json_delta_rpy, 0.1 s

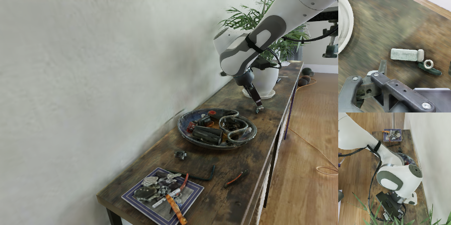R 554 -468 48, -38 -35 -86, -55 83 -9, 88. Camera 370 433 421, 54 -72 -43, -82 -57 -7

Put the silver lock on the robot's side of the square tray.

{"arm": {"position": {"x": -1.9, "y": -2.6, "z": -5.3}, "rotation": {"roll": -0.1, "pitch": -0.1, "yaw": 0.4}}}
